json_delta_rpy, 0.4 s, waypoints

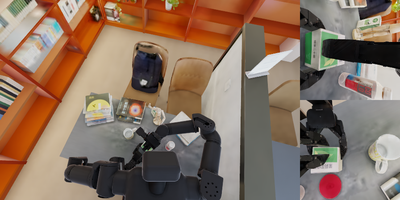R 205 71 105, -13 20 -97, 77 -60 -22, 23. L 216 61 42, 70 -50 -50, -58 -82 1, 83. Camera 79 45 1292, 41 3 -91, 9 -100 1

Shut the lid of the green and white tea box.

{"right": {"position": {"x": 91.7, "y": -101.1, "z": 34.4}, "rotation": {"roll": -2.6, "pitch": -6.4, "yaw": -11.9}, "grip": 0.20}, "left": {"position": {"x": 83.4, "y": -66.3, "z": 6.2}, "rotation": {"roll": 0.1, "pitch": -0.2, "yaw": -6.0}, "grip": 0.75}}
